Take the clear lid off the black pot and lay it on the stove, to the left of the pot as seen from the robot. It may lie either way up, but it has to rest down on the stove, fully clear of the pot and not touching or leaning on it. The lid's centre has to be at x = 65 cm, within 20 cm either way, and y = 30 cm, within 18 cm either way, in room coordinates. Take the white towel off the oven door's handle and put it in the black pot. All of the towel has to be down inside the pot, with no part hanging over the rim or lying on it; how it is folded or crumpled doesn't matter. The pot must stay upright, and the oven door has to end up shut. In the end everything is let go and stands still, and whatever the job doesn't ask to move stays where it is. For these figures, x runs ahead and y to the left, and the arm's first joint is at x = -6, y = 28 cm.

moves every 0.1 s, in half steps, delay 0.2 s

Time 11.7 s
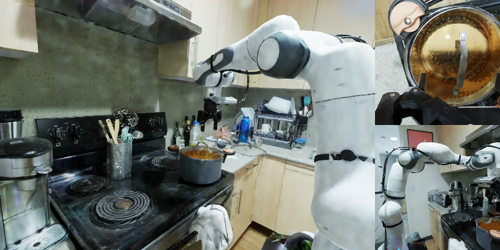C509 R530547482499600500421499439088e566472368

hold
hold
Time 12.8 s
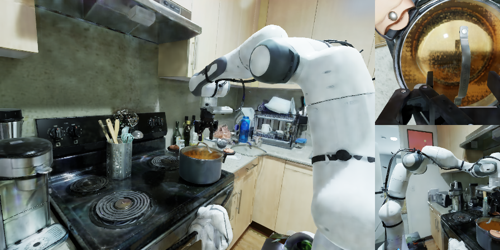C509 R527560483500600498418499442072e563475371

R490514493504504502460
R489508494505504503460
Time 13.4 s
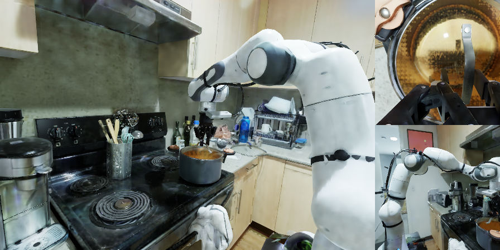C509 R526565484500600498418499443034e562476372

R502502496504502500480
R508500497503502499486
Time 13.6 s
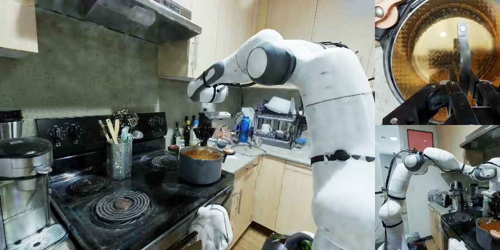C509 R524565483499600499417498444014e562476372

R506500497501500498486
R506500497499500497486
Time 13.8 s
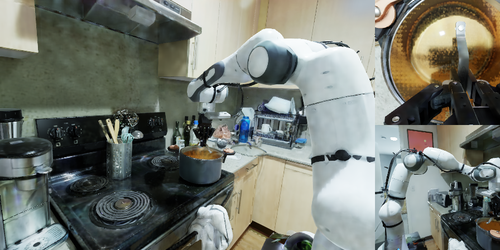C509 R524565483498600500417498444014e562475372

R506500497
R506500497
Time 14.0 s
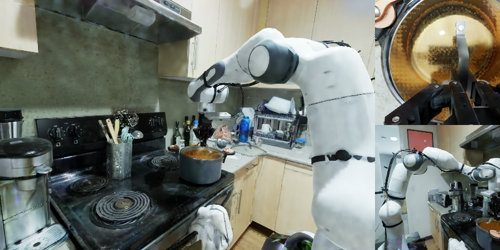C509 R524565483498600500417498444014e563475371

R506500497
R506500497
R506500497
R506500497
R506500497
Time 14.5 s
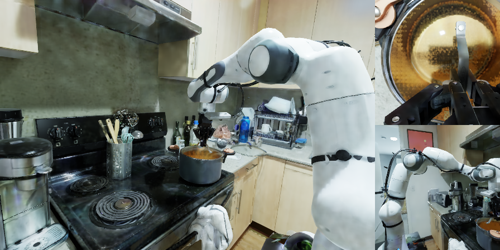C509 R524565483498600500417499444014e563475371

R506500497
R505500498
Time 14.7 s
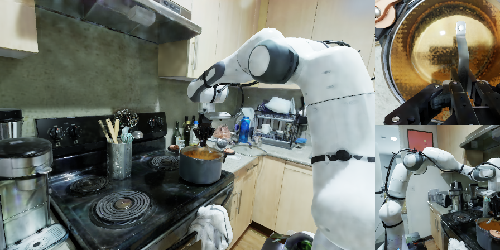C509 R525565483499600500417499444014e563475371

R504500497
hold
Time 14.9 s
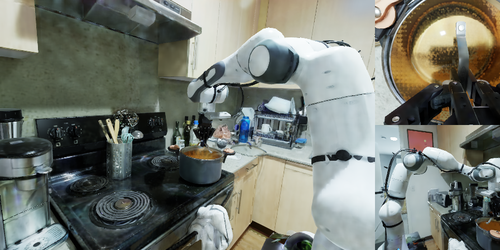C509 R525565483499600500417499444014e563475371

hold
hold
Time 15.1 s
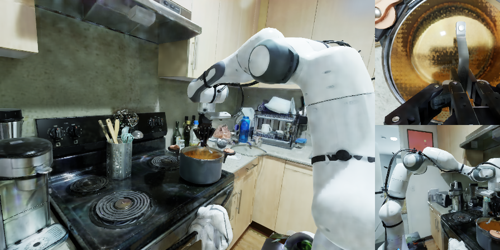C509 R525565483499600500417499444014e563475371

R493484505
R482466509
R480424512
R477384517
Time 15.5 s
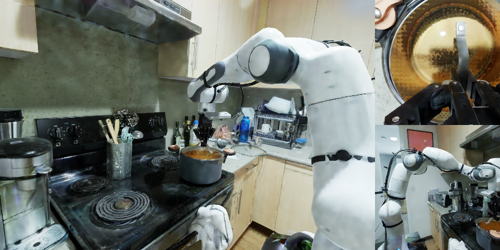C509 R525565482500600499417499444014e563475371

R465358511505500503490
R452346502509500505490
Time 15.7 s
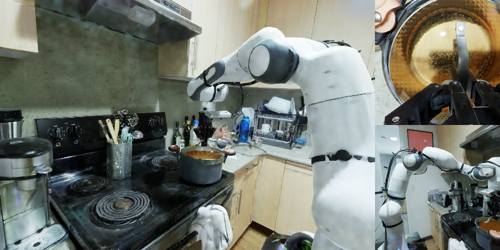C509 R526561481501600497417499444014e563475371

R416372467508498506490
R382400436508496506490
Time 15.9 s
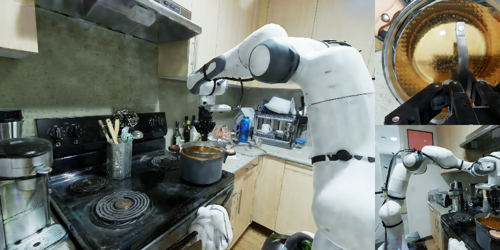C509 R525552481502600497417500444014e563474370

R352438408506492505490
R336464391506490505490
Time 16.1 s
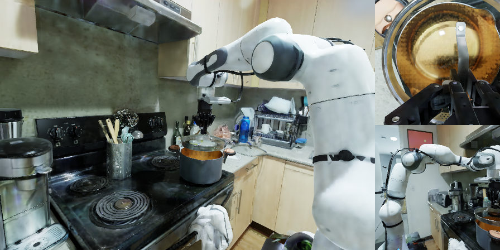C509 R520545477501600497417500444014e563473368

R336482382506488505490
R341488378505488507490
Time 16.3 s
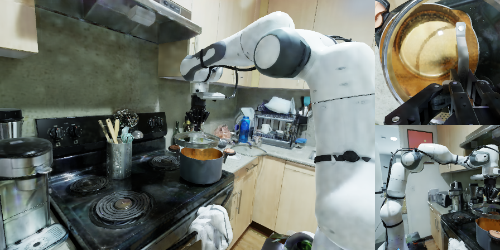C509 R509543470502600498419500442014e562472364

R346488381507488508490
R347486383506488510490
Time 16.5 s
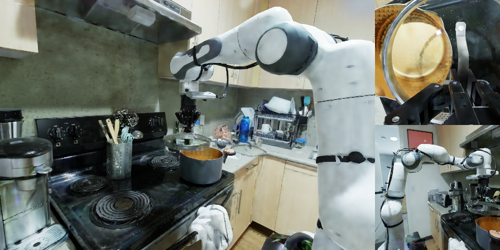C509 R498544459503600497421501439014e561471361

R348498389508488511490
R347512390508488511490
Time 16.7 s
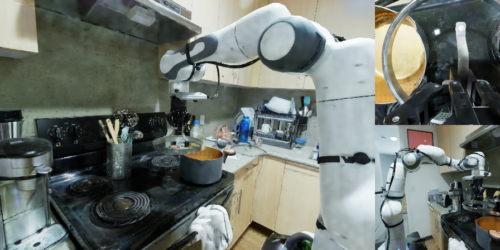C509 R488545450504600497423501437014e560470359

R361548404508488511490
R372580412506490510490
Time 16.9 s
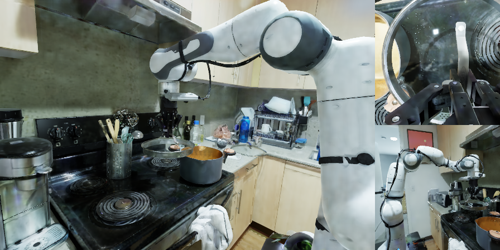C509 R478547441504600497425501434014e558470357

R397618439506492510490
R416644463504494509490
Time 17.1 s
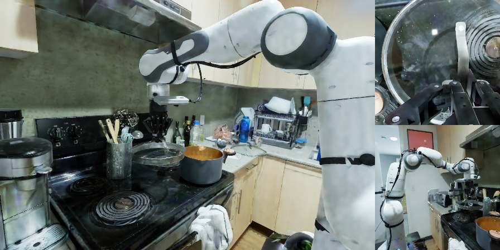C509 R469553432503600498427501432014e556470355

R438648485504496509490
R453642500504500509490
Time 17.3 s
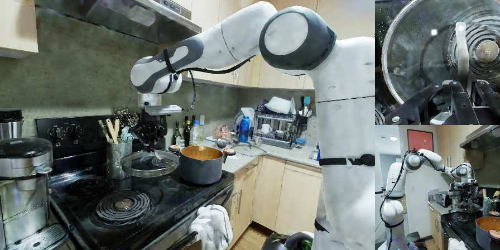C509 R465561428503600498428501430014e554471355

R461606506503500511490
R461572509505502512490
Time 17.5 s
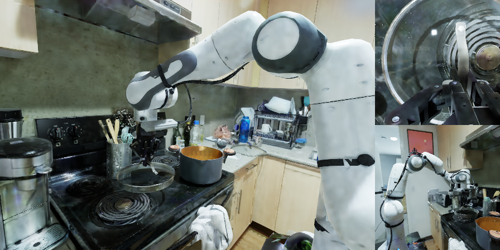C509 R463578426504600498429501429014e550474357

R461538509505502512490
R460516508504502514490
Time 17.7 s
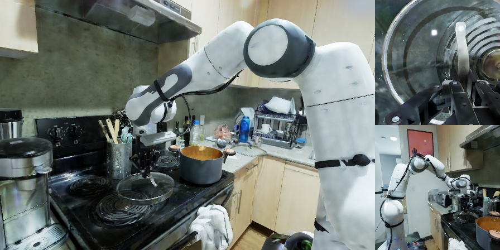C509 R464587426505600498429502429014e547476359

R460498508502502513490
R462492507503502511490
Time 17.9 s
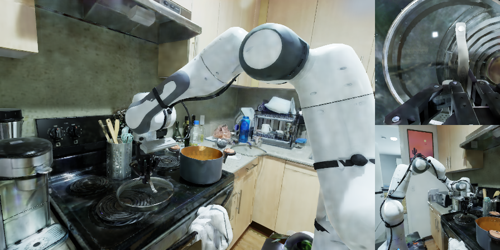C509 R463590426504600498430502429014e547476359

R462492507503502511490
R462492507503502511490
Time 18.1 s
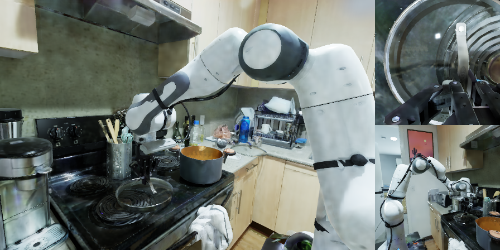C509 R463590426504600499430502429014e546476359

R462492507503502511490
R462492507503502511490
R468492506502502510490
